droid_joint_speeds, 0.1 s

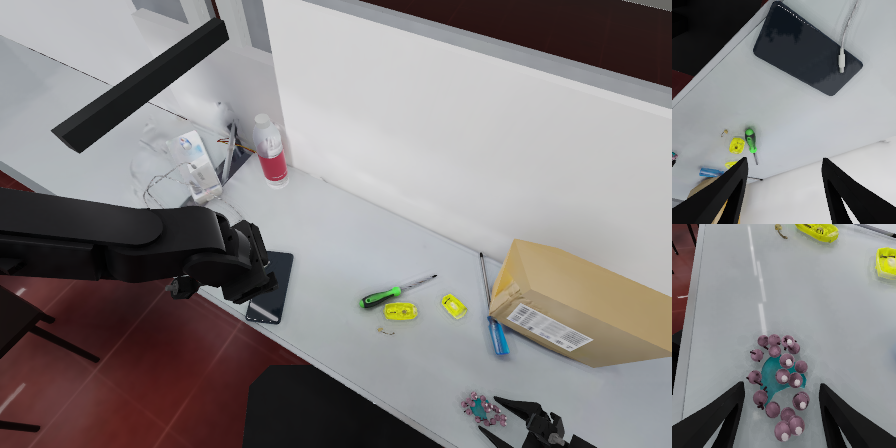R joints 12 59 80 -91 -32 -20 -27, 178 -263 14, 52 58 -63, 74 -67 0, 57. L joints 67 -47 -116 120 -121 -17 44, 396 138 178, 13 -29 -95, 92 39 1, 58. Torso joints 30. Base. Camera 217 26 655, 49 -1 -87, -1 -100 1

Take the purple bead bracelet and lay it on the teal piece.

[0.15, 0.42, 0.00, -0.42, 0.00, -0.22, -0.06, 0.42, 0.00, 0.00, 0.00, 0.00, 0.00, 0.00, 0.00, 0.42, 0.000, 0.000, 0.000, 0.00]
